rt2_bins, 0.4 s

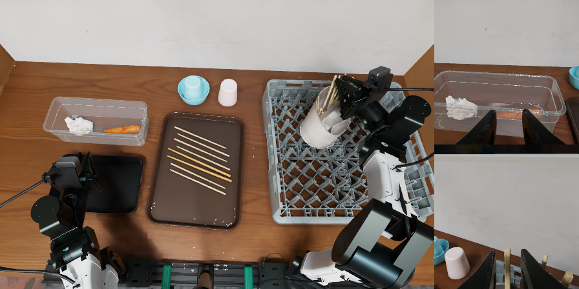R 464 -337 320, 89 46 -5, 46 -89 -3, 17. L 271 323 217, 99 6 -9, 6 -100 0, 19. Camera 8 -4 869, 43 -2 -90, 2 -100 3

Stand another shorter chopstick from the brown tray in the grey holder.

0 121 128 161 125 129 130 206 128 128 128 128 128 128 201
